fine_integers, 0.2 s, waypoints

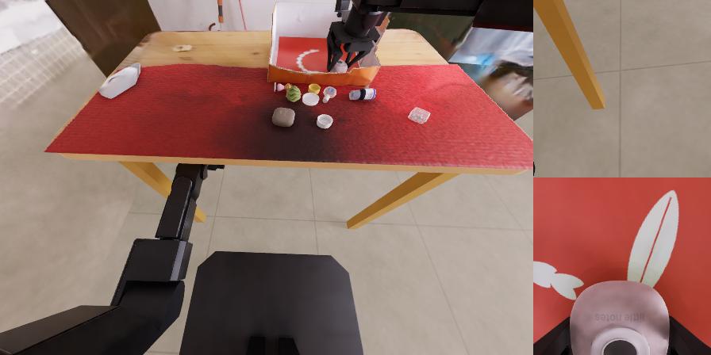R 741 -161 32, 21 6 -98, 25 -97 0, 50. L 618 257 -210, 87 6 -50, -2 -99 -15, 99. Base. Camera 219 23 286, 50 2 -86, 4 -100 0
74128,-16127,3228,-30688,-3845,-3321,4969,61753,25736,-20957,-26150,1336,-15082,9911,0,0,0

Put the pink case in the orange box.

74132,-16110,2674,-30688,-3845,-3321,3844,61754,25737,-20956,-26150,1335,-15083,9911,-1,-2,-7
